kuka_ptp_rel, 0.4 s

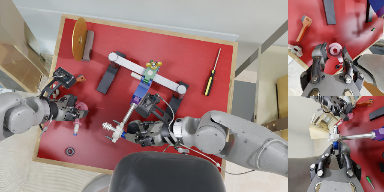R joints -23 -44 -3 -116 12 -3 26, 246 79 173, -12 89 -44, 69 -25 -68, 18. L joints -28 -18 67 -113 -12 -8 -13, 309 248 73, 23 -54 -81, -42 -81 42, 44. Camera 179 26 1255, 16 2 -99, 13 -99 0

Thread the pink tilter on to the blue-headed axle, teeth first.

R: GRIP(0.0)
L: PTP_REL {A1 4.90, A2 -4.06, A3 -4.33, A4 6.38, A5 -15.45, A6 -12.71, A7 -2.42}
L: GRIP(0.0)
